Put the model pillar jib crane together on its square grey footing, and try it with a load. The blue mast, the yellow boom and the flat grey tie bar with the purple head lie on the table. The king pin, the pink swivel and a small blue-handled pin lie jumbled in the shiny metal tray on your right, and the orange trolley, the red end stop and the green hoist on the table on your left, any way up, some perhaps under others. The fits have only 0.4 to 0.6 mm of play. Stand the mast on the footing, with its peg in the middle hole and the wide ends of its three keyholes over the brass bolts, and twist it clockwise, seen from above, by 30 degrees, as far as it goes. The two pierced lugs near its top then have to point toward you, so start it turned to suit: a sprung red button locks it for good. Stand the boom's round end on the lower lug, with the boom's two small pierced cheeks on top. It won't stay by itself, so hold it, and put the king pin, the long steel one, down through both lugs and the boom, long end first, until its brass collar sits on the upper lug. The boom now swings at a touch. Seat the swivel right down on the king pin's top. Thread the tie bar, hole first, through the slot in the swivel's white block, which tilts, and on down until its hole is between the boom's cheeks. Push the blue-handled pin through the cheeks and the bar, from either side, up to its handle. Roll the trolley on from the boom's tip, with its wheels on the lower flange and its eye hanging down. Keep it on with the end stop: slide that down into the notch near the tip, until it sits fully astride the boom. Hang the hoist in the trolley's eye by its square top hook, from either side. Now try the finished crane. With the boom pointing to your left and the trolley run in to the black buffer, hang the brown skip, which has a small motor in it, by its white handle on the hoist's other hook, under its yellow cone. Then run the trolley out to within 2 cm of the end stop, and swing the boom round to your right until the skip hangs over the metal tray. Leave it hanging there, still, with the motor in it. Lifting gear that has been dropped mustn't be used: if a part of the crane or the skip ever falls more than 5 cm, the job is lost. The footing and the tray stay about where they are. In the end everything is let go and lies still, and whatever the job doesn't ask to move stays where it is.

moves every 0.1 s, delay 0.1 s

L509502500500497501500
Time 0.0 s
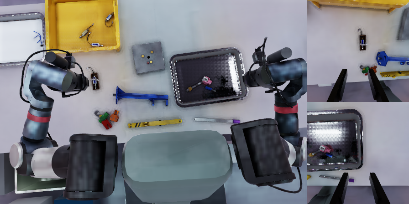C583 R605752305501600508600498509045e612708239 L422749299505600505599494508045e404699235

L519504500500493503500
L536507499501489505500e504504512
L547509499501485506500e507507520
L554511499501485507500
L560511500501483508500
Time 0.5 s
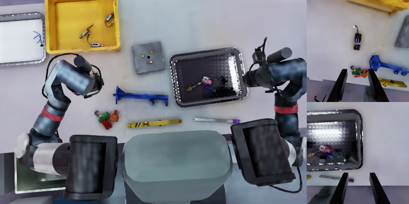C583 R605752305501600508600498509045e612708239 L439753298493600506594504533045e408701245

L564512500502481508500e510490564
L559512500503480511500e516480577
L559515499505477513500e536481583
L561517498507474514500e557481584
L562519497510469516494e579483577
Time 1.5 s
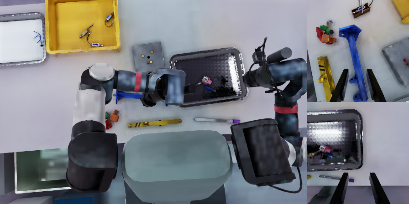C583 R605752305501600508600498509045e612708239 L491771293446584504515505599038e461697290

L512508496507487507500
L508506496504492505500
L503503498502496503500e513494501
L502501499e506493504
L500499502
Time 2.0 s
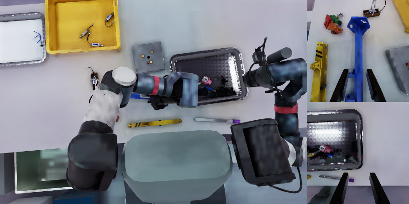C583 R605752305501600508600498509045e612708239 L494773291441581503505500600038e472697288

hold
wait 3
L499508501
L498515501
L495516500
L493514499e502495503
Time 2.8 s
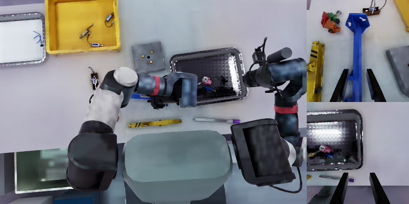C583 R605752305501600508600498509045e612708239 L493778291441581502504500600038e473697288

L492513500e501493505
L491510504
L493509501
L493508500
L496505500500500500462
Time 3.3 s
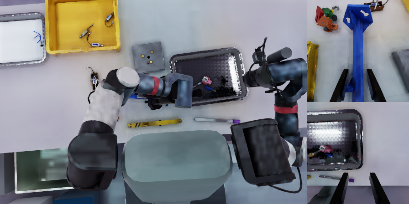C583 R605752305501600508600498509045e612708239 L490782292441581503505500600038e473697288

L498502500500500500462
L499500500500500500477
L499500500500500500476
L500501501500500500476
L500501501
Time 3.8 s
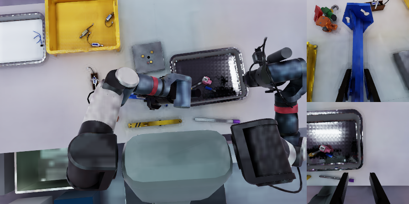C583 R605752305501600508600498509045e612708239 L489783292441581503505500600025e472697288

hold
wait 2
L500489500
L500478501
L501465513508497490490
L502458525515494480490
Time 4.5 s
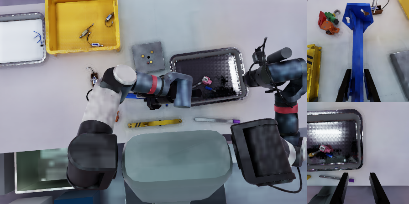C583 R605752305501600508600498509045e612708239 L490775293446584505503496600025e465691291

L501452538521492472490e438452526
L502450543525490467490e431452515
L501451546524489464490
L501455543521489461490
L499462543517489459490
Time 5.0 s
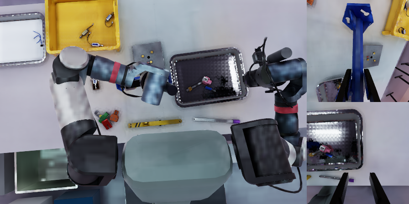C583 R605752305501600508600498509045e612708239 L494750316507592539467465588025e430676292

L499467542513489459490
L497474542510490459490e440505448
L498479541508492458490e455515448
L493487535504493464490
L494491530502495469490
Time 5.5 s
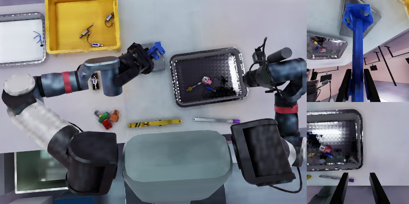C583 R605752305501600508600498509045e612708239 L495738334556563554438488578025e406676275

L497502520502497479490
L498513512501498488490
L502513504500499494490
L502508502
L502503500
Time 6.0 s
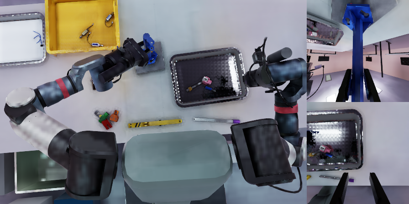C583 R605752305501600508600498509045e612708239 L494742340566550557434501576025e405684268

L502501501
L501500501
L502499501
L501498501
L502498501
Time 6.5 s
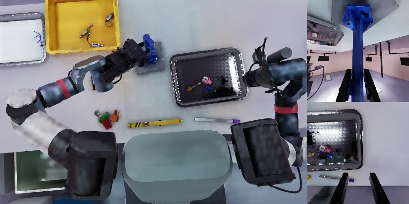C583 R605752305501600508600498509045e612708239 L495742340566549557435501576025e405684269

L502498501
L501498501
L501498501
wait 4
L500500502499501501490
L499500504499502502490
L498501504
L498502501
L499502499
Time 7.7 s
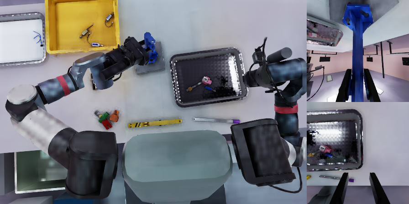C583 R605752305501600508600498509045e612708239 L495742341566550555436500577025e405683270

L499502499
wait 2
L499502498
L499502498
L499501499
L499500500
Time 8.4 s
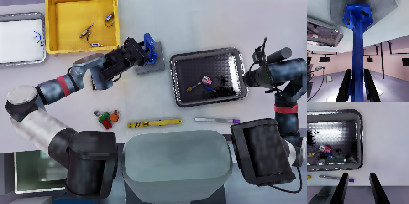C583 R605752305501600508600498509045e612708239 L494743341566551555436500577025e405683270

L500501500
hold
L500502500
hold
L500502500
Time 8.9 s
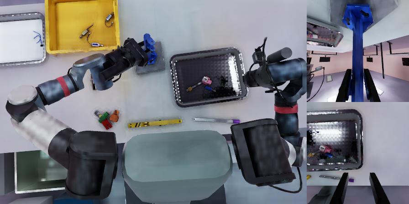C583 R605752305501600508600498509045e612708239 L494744341566551555436500577025e405684270

hold
L500503500
L500504500
L499506499
L499508499
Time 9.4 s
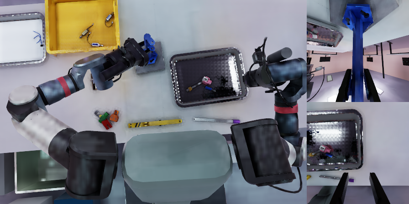C583 R605752305501600508600498509045e612708239 L494745341566550555436500577025e406684270

L499506499
L500503500
hold
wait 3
L500504499
L500508500
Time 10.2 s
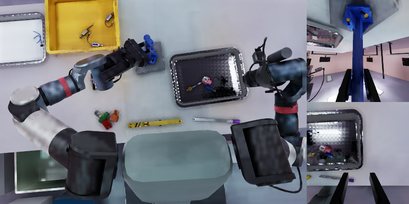C583 R605752305501600508600498509045e612708239 L494747341566551555436500577025e406684271

L500506499500506500490
L500503499500513500490
L498502499499516501490
L498502499499516501490
L498502499500517501490
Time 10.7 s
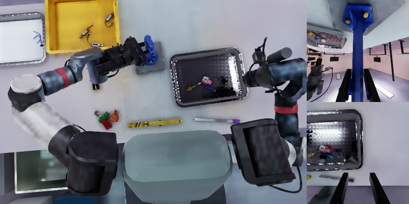C583 R605752305501600508600498509045e612708239 L495748341577550540454500589025e410676279

L499502499500517501490
L499502500500517502490e521485524
L499502500500517501490e522490521
L499502500500514501490
L499502500500511501490
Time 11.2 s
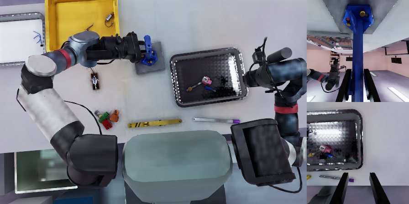C583 R605752305501600508600498509045e612708239 L495748340585550514484500599025e418669290

L499502500500505501490
L499502500
L499502500
L499502500
L499502500
L499502500
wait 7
R490500499500503500500 L499502500500500500516
R481500498500506500500 L499502500500500500516
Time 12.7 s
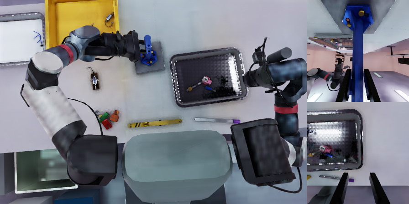C583 R604752305501600508600498507045e612708240 L495748340586550512486500599026e420669291

R464500497499510501500e508493508 L490496498500500500513
R453499497499513500500e512490517 L483488497
R445499496499513500500 L475486494503502501500
R442499496499515500500 L474486490506505501500
R441503496499518500494e500493543 L482496480516511503500
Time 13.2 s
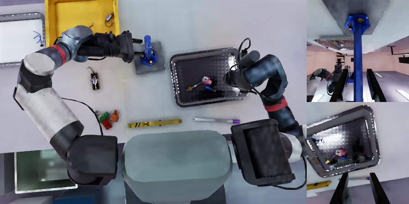C583 R579753303502600506598499479045e612707249 L486744337585552511490495599039e415666287

R442506497500519500494 L491506473524516505500e478505479
R442512497500522500490 L496512464529520506500e477510475
R441516497499526500493e470507541 L494514462534522506500
R451525498499528500491e466512526 L494516459534524507500
R459532499500529500495 L494516459533524507500
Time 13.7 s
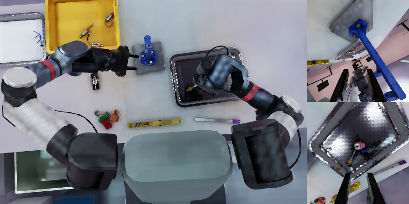C583 R549762302505600503573498432030e603709267 L482752318582557509535438571039e404668276

R472534497499527500500 L495515459533524507500
R480531497499523500500 L495515458533524507500
R490523498499516500500e493502504 L495515458533526506500
R492515497499510501500e500496509 L494516458532526506500
R499506502500504499500 L494516459532526507495
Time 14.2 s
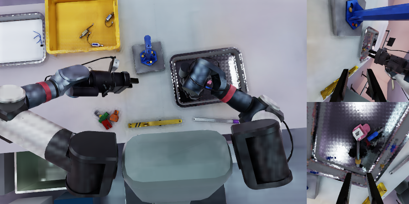C583 R542774301505600500548498413029e594714268 L479760297578562508562422497038e397672263

L495516458531526507495
L495515459531527506500
Re507492512 L494516458531528506500
Re508489514 L494516458531528506500
R502499503 L495516458530528506500
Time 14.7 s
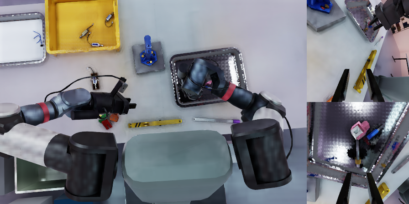C583 R542774301506600500548497413029e595712271 L476769276574566507548454425035e394675251

L495515459528527506500
L496515461527526506500
Re508489513 L497512467522522505500
Re509487516 L498509473517518503500
R502499503 L499506482512512502500
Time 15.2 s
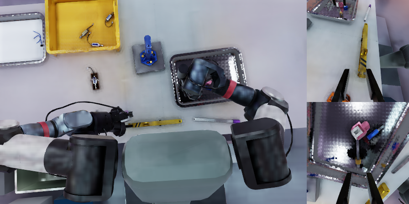C583 R542774301506600500548497413029e596710274 L474775261571570506515494401035e393678242

L500505487507507501500
L500502494503503500500
Re504493507 L500500498
Re504494507 Le500498505
Le500499505
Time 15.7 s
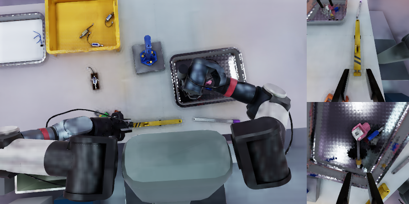C583 R542774301506600500548497413029e597708276 L475776258571570506509500400035e393679239

hold
hold
hold
hold
hold
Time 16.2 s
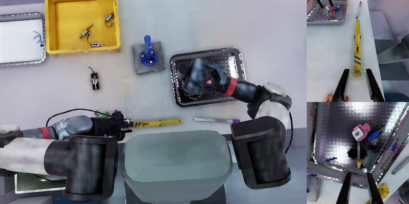C583 R542774301506600500548497412029e598707276 L474776258571570506509500400035e393679240

hold
R501506500499499504500 L503507501
R503512500498499508500 L505514501
R506513500498500506500 L510515501
R504510500498500505500 L512513501
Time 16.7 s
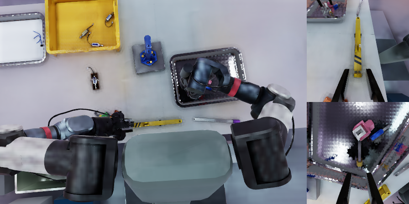C583 R542778301497600498550500413029e601707275 L476781258571571506509499400035e395683241

R501505499499499503500 L512510502
R502501499 L511509502
R500505499 L510508501
R500511499 L509507501
R500514498 L506503501
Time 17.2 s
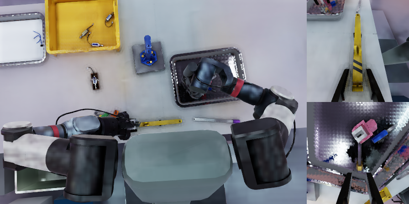C583 R543781302496600498550500413029e602707273 L480785259571571506509499400035e397687243

R499514497 L503501501
R499513498
R498511497
R498506498500500500471 L502499500501500500466
R499503498499500500471 L502499500501500500466
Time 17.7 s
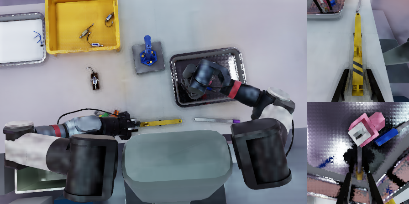C583 R543786301496600498550500413018e600708272 L480785259570571506509500400020e398688244

R499501498499500500483 L502499500500501500480
R499501498500500500483 L501500501500500500482
R499501498500500500483 L500500501500500500482
R499501498 L500500499500500500482
hold
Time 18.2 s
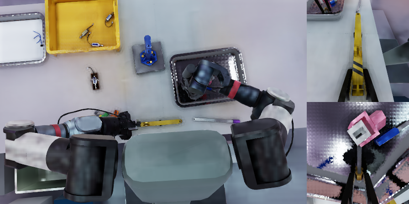C583 R543786301496600498550500413018e600709273 L481785259570571506509500400020e397687245

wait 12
R495500502 L500489501
R491499506 L500479501
R488499509 L492471509500499500490
R489498511 L485467516500497500490
R492488508 L475466528500494501490
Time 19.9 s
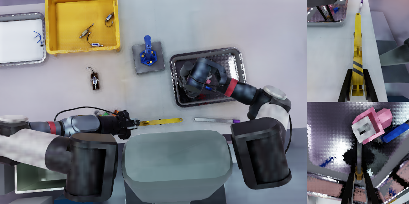C583 R539786304496600497550500413018e598708274 L478774262571570507511500401020e394678247

R495478504 L469465535500493501490
R491464507502504507490 L465465539501492501490
R486455511503508513490 L464464538500492501490
R480449515505512520490 L464464538500492501490
R473446517506515526490e515503479 L464463539500492501490
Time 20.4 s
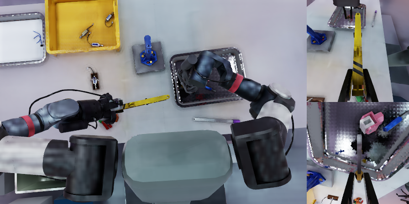C583 R532767309478597502540511409018e601707274 L462755282568571517525500403020e390659243

R472445519505516528490e510507475 L464464539500492501490
R471446517503517529490 L463464540501492501490
R471445518502516529490 L465466538500492500490
R471445517501514529490 L467468536500493500490
R471444518500513530490 L475473531501494501490
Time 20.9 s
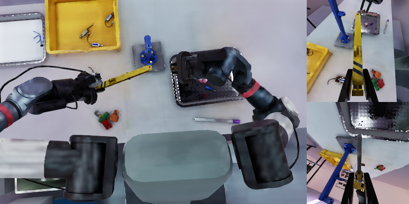C583 R516739318435573521501528404018e602710264 L446738301566570526538499408020e390645244

R471444518498512531490e479518483 L483478528501495501490
R471444518497510531490e472519486 L502488520
R470444518497509532490 L516495517
R472446518497508531490 L521499511
R474448517496506530490 L517499509
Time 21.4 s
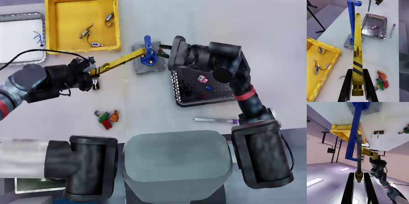C583 R501710328410530532471515405018e592717259 L447732311564571530542500409020e391643245

R478455515497505525490 L509499505
R482462513498504521490 L504499502
R488480508498502515490
R492495505499501509490e501500501
R496504503499501504490e510497502
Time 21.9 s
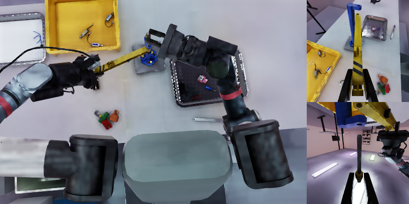C583 R493695333407500537463500407018e581721258 L449732312564571530542500409020e390645246

R499508500
R500504500
R501503500
Re508497502
Re508497503
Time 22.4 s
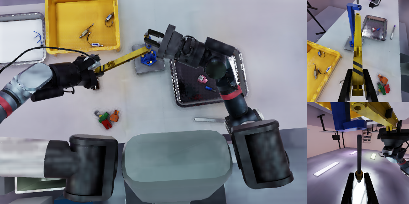C583 R493697334407500537463499407018e584720258 L449732312564571530542500409020e390646246

hold
hold
hold
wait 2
R502500500 L500503499
R504499500 L500507499
